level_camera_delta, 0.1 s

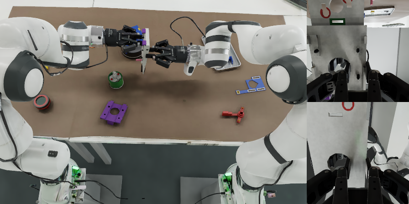R -6 811 634, -99 -13 -5, 5 2 -100, 30. L -29 807 699, 99 13 4, -4 0 100, 30. Camera 1031, 2 90 44, 100 -2 0

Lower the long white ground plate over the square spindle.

R502500501500501500470 L502500500499500500470
